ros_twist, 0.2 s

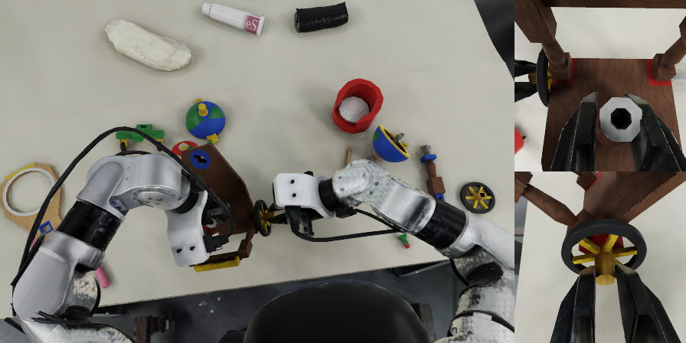R 255 -1 75, 1 74 -68, 100 -4 -3, 14. L 254 93 97, -11 -36 -92, 3 93 -37, 20. Camera 94 49 686, 37 -5 -93, -13 -99 0

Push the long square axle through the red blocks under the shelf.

right_twist: {linear: {x: 0.000, y: -0.015, z: 0.009}, angular: {x: -0.03, y: 0.00, z: 0.00}}
right_gripper: {position: 0.036}
left_twist: {linear: {x: 0.001, y: -0.004, z: 0.001}, angular: {x: -0.02, y: 0.00, z: 0.01}}
left_gripper: {position: 0.000}
